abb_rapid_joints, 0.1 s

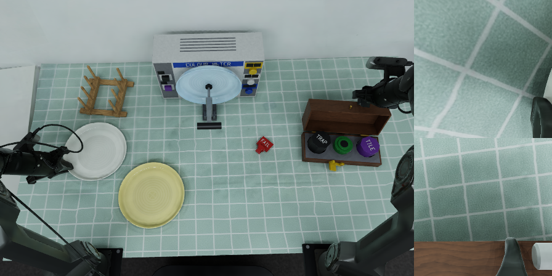R joints -22 108 -80 9 47 -25, 416 -436 112, 34 -3 -94, -10 -99 0, 39. L joints 42 105 -49 -34 48 33, 264 416 21, 22 -33 -92, 48 -78 39, 2. Camera 3 -5 858, 38 2 -92, 0 -100 -2
T_ROB_R: MoveAbsJ [-22.0,107.6,-79.8,9.1,47.4,-24.6], vmax, fine, tool0;
T_ROB_R: g_MoveTo 38.9;
T_ROB_L: MoveAbsJ [42.0,104.9,-49.0,-34.2,47.7,32.6], vmax, fine, tool0;
T_ROB_L: g_MoveTo 2.5;

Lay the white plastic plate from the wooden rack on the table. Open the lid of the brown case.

T_ROB_R: g_MoveTo 39.4;
T_ROB_L: MoveAbsJ [42.1,105.4,-47.8,-34.5,47.7,33.4], vmax, fine, tool0;
T_ROB_L: g_MoveTo 0.0;
